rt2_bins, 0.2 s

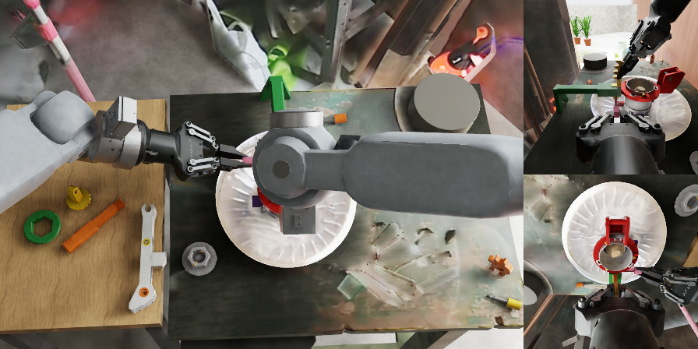R 552 64 98, 51 7 -86, -12 99 1, 8. L 554 125 46, 14 -87 -47, -99 -15 -2, 12. Camera 92 60 959, 43 4 -90, 8 -100 0

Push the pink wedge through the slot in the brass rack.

0 128 128 128 128 128 128 255 129 124 128 128 128 128 255
